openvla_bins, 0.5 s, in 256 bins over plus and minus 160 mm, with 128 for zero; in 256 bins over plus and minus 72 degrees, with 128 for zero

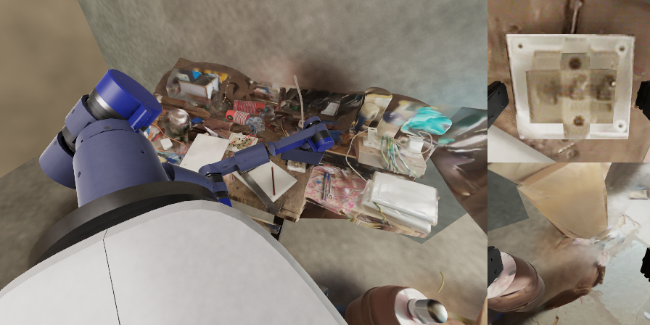R 742 568 448, 69 8 72, 53 63 -57, 82. L 222 7 965, 4 45 89, 98 17 -13, 81. Base. Head 60 49. Camera 723, 0 -66 -75

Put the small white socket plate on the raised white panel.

128 128 128 128 128 128 255 129 132 132 128 128 128 103 128 128 128 128 128
